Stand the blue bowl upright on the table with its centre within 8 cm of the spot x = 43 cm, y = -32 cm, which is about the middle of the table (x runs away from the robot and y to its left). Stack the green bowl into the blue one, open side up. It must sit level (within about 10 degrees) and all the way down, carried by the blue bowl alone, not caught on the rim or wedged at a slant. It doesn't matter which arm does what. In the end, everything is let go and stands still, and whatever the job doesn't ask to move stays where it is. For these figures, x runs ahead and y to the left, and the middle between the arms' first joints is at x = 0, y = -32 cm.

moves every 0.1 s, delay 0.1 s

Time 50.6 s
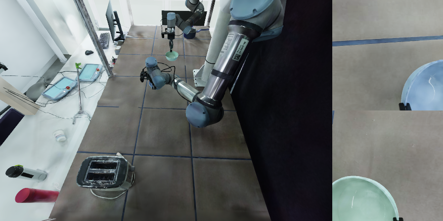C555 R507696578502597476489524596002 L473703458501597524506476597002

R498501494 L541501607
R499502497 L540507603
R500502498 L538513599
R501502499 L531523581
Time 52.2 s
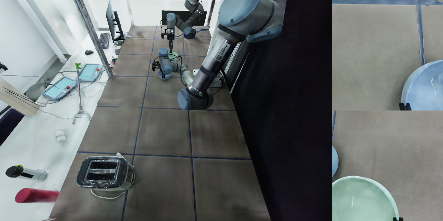C555 R507696576503597476489524596002 L489714499501597524506476597002

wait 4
R498499497 L500499500500500500537
R497499494 L500499500500500500537
R491499479 L500488497500500500537
R485499465 L499479494500500500537
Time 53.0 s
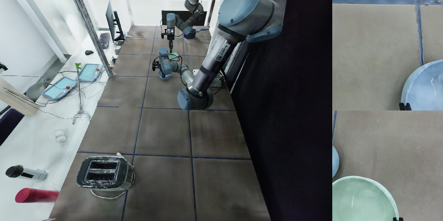C555 R507696575503597476489524596002 L489714500501597524506476597012

R477500445 L498462480500500500527
R471500428 L497450465500499500513
R467500416 L497446443
R464499408 L497447425
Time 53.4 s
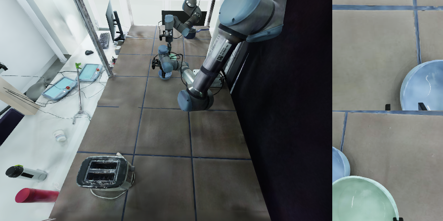C555 R501696562502597476489524596002 L489704495501597525506475597039

R465499410 L496455415
R467498413 L496463410
R473499427 L497473421
R478499440 L498480433
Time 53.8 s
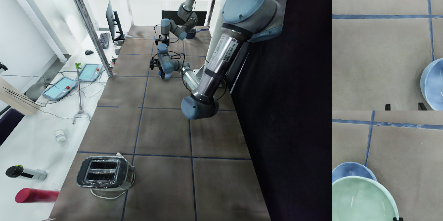C555 R492696541502597476489524596002 L488694475501597525505475597039

R485499458 L499487451
R490500471 L499492465
R494500482 L499495479
R497501489 L499498487
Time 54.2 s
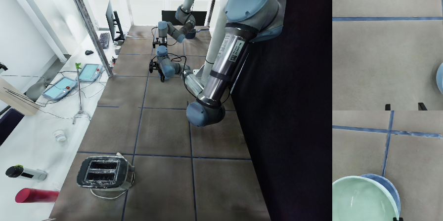C555 R488695531502597476489524596002 L488691463501597524505476597039

R499501494 L499499493
R500501496 L499500496
R501501498 L500500498
hold
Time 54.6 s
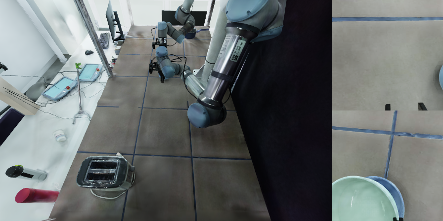C555 R488695530502597476489524596002 L487691462501597524505476597039

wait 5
R503511500
R506522500
R507535500
R506545502
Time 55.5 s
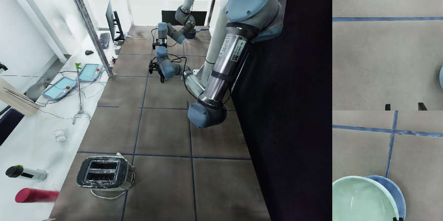C555 R489699530503597476489524596002 L488691462501597525505475597039

R504542502
R503537502
R501527501
R501519501
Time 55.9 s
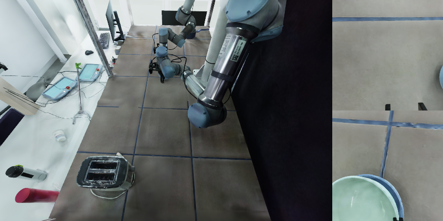C555 R490708530503597476489524596002 L488691462501597525505475597039

R500512501
R500507501
R500504501
R500502501
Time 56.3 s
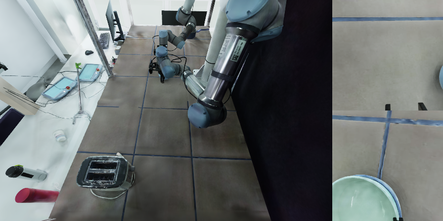C555 R490711530503597476489524596002 L488691462501597525505475597039

hold
hold
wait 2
R500499501500500500540
R500499500500500500540
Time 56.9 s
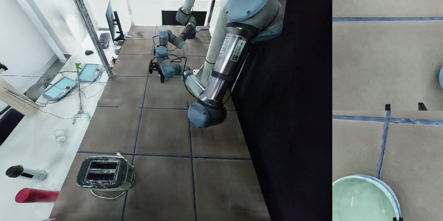C555 R490711530503597476489524596002 L488691462501597525505475597039

R500490502500500500540
R499482504500500500540
R499463509500500500540
R497447514500500500540
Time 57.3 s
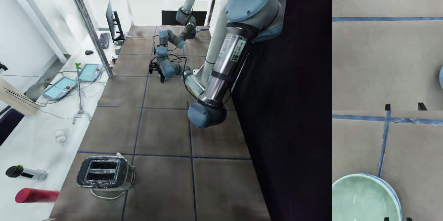C555 R490709530503597476489524596040 L488691462501597525505475597039

R497438516500500500540
R497435517500500500540
R497443514500500500539
R497453512500500500527
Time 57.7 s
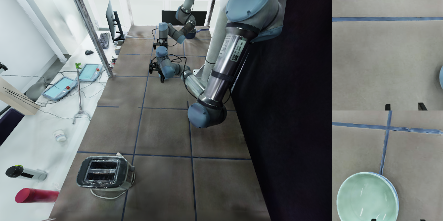C555 R490695534503597476489524596075 L488691462501597525505475597039

R498466509500500500512
R498477506500500500506
R498485504
R499491502
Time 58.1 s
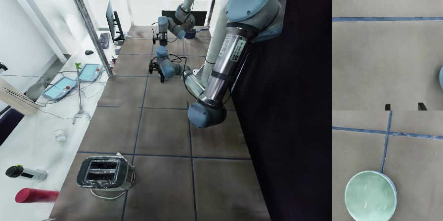C555 R489687536503597477489524597088 L488691462501597525505475597039

R499494501
R499496500
R499497500
R499498500
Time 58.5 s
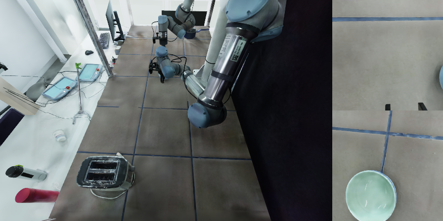C555 R489686536503597477489524597088 L488691462501597525505475597039

hold
hold
hold
hold
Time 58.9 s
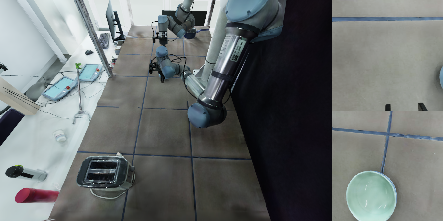C555 R489686536503597476489524596088 L488691462501597525505475597039

hold
hold
hold
hold
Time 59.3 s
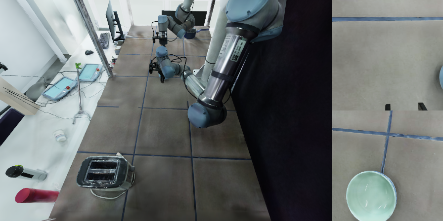C555 R489686536503597476489524596088 L488691462501597525505475597039

hold
hold
hold
hold
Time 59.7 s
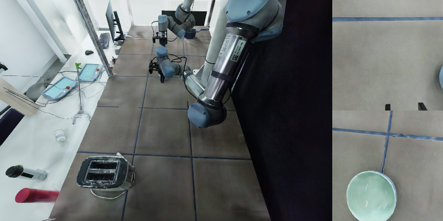C555 R489686536503597476489524596088 L488691462501597525505475597039

hold
hold
hold
hold
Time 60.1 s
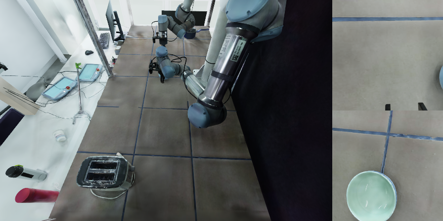C555 R489686536503597476489524596088 L488691462501597525505475597039

done
